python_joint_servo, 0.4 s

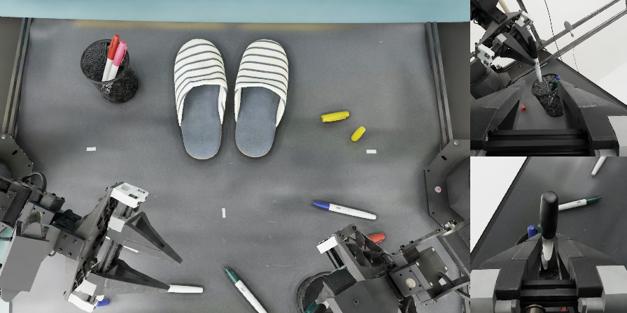R joints 31 -18 34 0 36 0, -191 -139 197, -31 51 -80, 86 51 -1, 10. L joints -19 -16 51 7 -30 17, -153 65 264, -39 -92 -9, -84 39 -38, 31. Camera -159 -21 784, 28 1 -96, 2 -100 -1
right.servo_j([0.536, -0.306, 0.598, 0.004, 0.634, -0.004])
right.gripper.move(0.010)
left.servo_j([-0.340, -0.271, 0.885, 0.118, -0.528, 0.298])
left.gripper.move(0.031)

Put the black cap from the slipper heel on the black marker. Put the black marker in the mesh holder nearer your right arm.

right.servo_j([0.544, -0.254, 0.756, 0.011, 0.465, -0.009])
right.gripper.move(0.000)
left.servo_j([-0.340, -0.312, 0.907, 0.208, -0.407, 0.404])
left.gripper.move(0.032)
